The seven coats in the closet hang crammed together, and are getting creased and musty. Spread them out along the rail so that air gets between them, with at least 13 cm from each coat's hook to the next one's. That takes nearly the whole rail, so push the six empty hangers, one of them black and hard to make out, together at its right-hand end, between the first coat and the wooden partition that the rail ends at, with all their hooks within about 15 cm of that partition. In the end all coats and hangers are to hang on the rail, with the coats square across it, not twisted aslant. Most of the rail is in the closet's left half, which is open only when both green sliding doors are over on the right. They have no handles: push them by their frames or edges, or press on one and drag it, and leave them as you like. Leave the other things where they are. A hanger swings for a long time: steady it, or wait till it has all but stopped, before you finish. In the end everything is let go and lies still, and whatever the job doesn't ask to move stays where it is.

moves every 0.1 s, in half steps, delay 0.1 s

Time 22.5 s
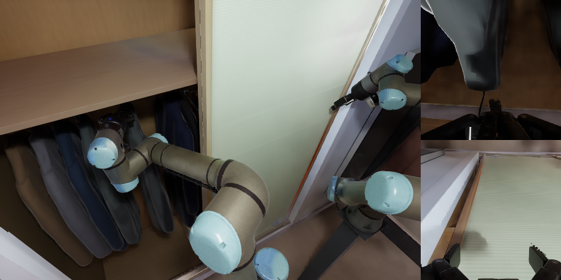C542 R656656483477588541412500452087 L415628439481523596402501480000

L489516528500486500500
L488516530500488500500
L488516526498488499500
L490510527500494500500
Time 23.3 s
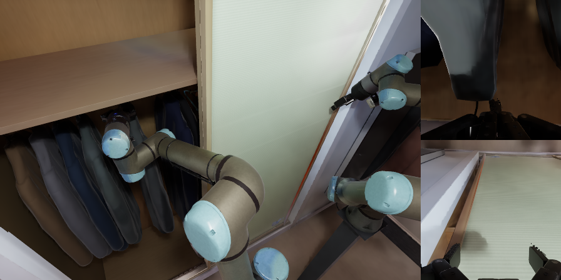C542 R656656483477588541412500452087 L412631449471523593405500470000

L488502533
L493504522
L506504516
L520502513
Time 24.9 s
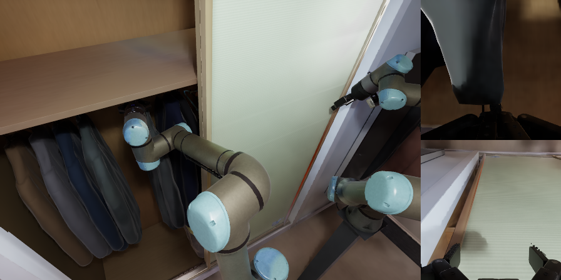C542 R656656483477588541412500452087 L424631462471523593405500470000

L511500505
hold
hold
hold
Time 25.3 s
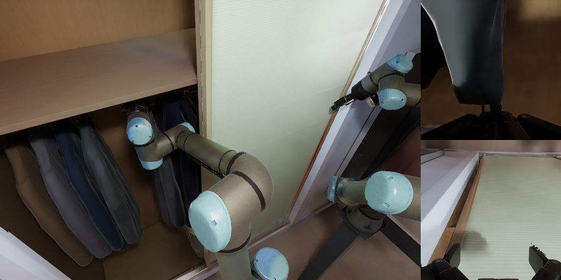C542 R656656483477588541412500452087 L426631463471523593405500470000

L502500489
L501500477
L503500466
L501500465
L501500465
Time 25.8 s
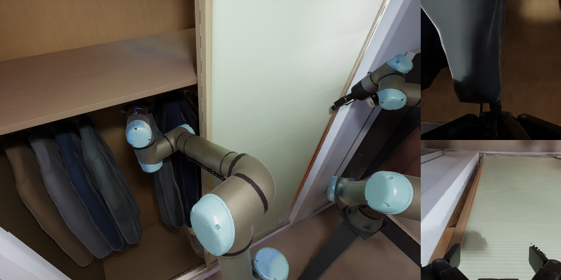C542 R656656483477588541412500452087 L427631459471523593405501470000

L500500471
L503492473
L506486476
L508480472
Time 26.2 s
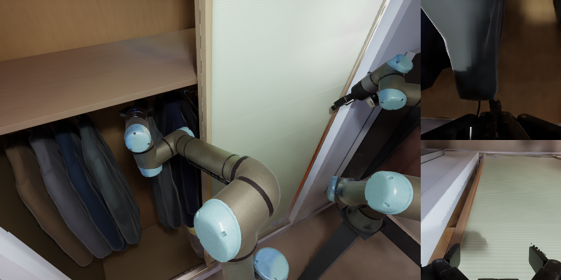C542 R656656483477588541412500452087 L427631454471523593405500470000

L507482474
L507482474498500499500
L505490482
L506488480
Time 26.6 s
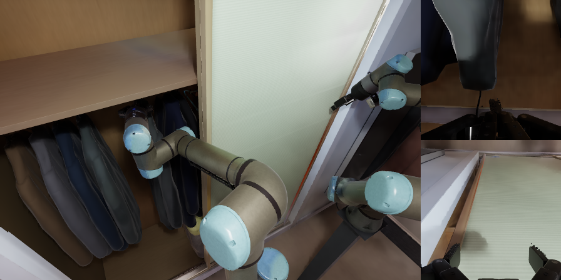C542 R656656483477588541412500452087 L428627449471523593405501470000

L507488478
L508482472497498501500
L507482474
L507482474
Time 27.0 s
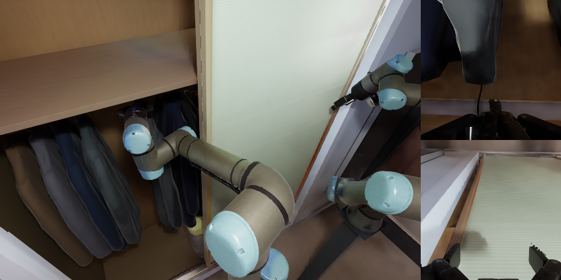C542 R656656483477588541412500452087 L430624446471524593405500470000

L505488482
L504496491
hold
hold
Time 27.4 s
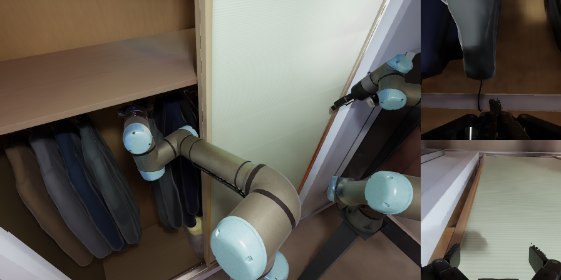C542 R656656483477588541412500452087 L431622443470524592405500469000

hold
L476500494
L411502478496500500500
L330508450494500498500
L271518412494500498500
L261528376
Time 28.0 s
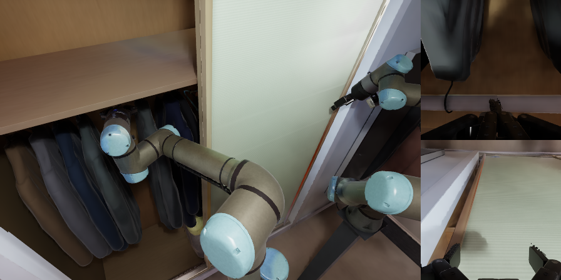C542 R656656483477588541412500452087 L411623437471526592405500470000

L292530365
L361526394
L437514447
L484506487
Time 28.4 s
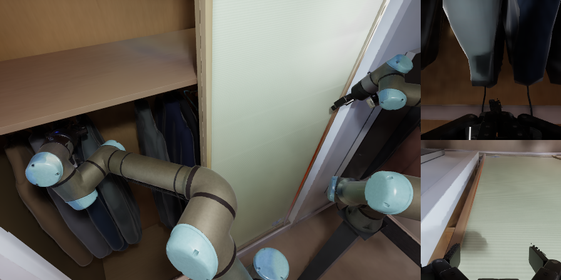C542 R656656483477588541412500452087 L378627416471527592405500470000

hold
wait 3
L495506511
L491510521
L489512528
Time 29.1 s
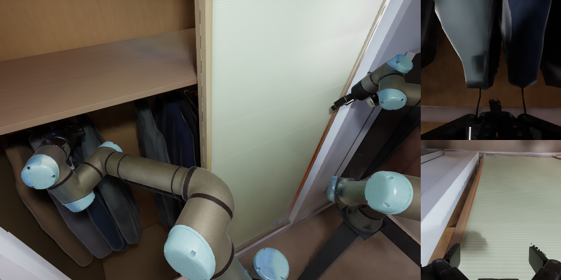C542 R656656483477588541412500452087 L377628416471527592405500470000

L489512528
L490512530
L490512530
L490512527
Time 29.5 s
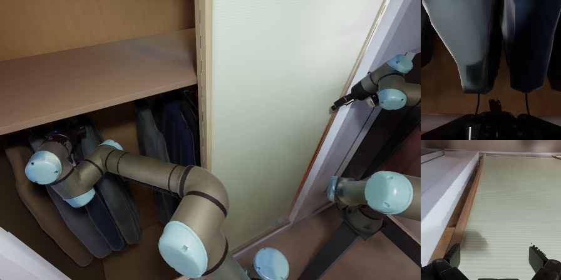C542 R656656483477588541412500452087 L375630422471527592405500470000

L491510521
L492504523
L493500526
L489500531
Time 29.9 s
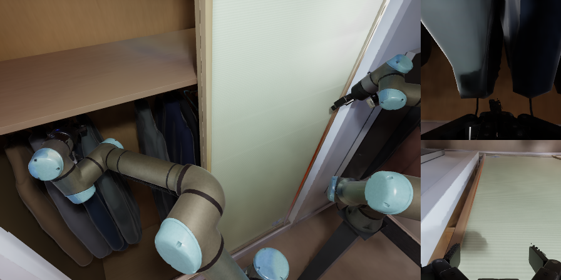C542 R656656483477588541412500452087 L373632426471527592405500470000

L489502531
L489500531
L489500531
L494500520
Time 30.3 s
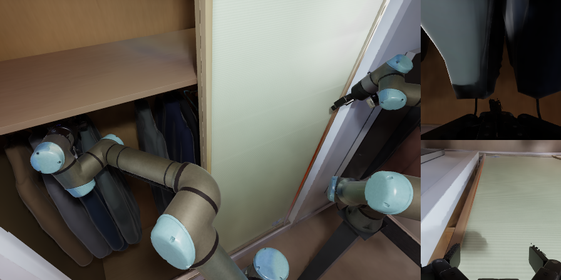C542 R656656483477588541412500452087 L371631432471527592405500470000

L507502514
L521500511503500499500
L531498515
L531494515
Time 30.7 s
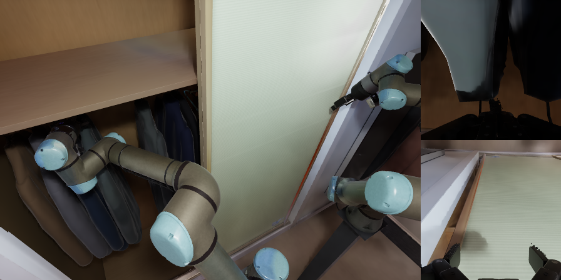C542 R656656483477588541412500452087 L373632435471527592405500470000

L531496515
L531496515
L528496511
L528496511502500501500
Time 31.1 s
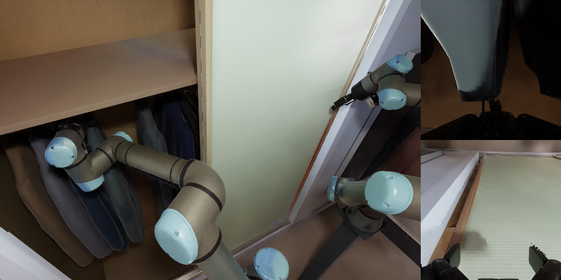C542 R656656483477588541412500452087 L378632438471527592405501469000

L528496511
L531496515
L531496515502500501500
L531496515
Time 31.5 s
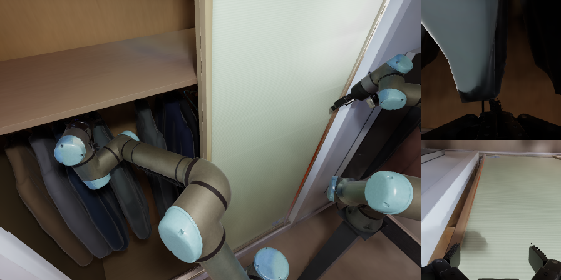C542 R656656483477588541412500452087 L383632440471526592405500469000

L532496513504500500500
L527496513
L527496513
L527496513
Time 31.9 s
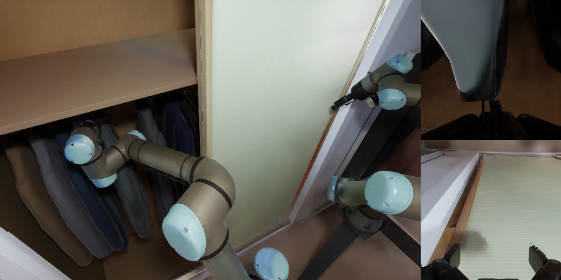C542 R656656483477588541412500452087 L388632443470524592405501469000

L532496513
L532496513
L532496513502500501500
L532496513
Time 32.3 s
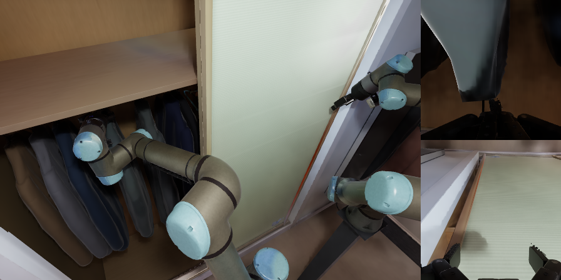C542 R656656483477588541412500452087 L393632445470524592405501469000

L526496512
L517496506
L506496502
L503496499
